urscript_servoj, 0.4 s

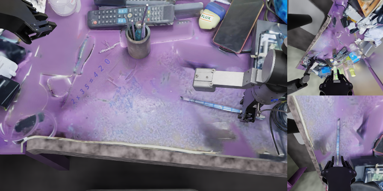R joints 63 56 -87 -100 10 56 58, 375 -238 33, 0 0 -100, 97 -25 0, 28. L joints -138 56 129 -105 86 -55 25, 434 159 343, 30 -41 -86, 80 60 -1, 15. Camera 151 9 851, 30 -1 -95, -1 -100 1
servoj([1.1035, 0.9784, -1.5259, -1.7422, 0.1673, 0.9830, 1.0096]) # right
rq_move(154) # right
servoj([-2.4153, 0.9783, 2.2546, -1.8308, 1.5083, -0.9518, 0.4292]) # left
rq_move(201) # left

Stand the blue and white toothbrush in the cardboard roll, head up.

servoj([1.0625, 0.9623, -1.5187, -1.7067, 0.1776, 0.9551, 0.9723]) # right
rq_move(174) # right
rq_move(204) # left
